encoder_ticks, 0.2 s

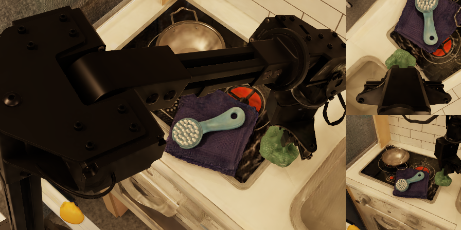R joints -18 13 18 2 57 -158, 301 -95 83, 0 1 -100, 66 75 1, 17. Camera 16 -158 612, 35 30 -89, 65 -76 0
1848,2198,2255,2066,2702,255,17

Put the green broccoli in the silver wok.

1874,2192,2257,2066,2705,261,1
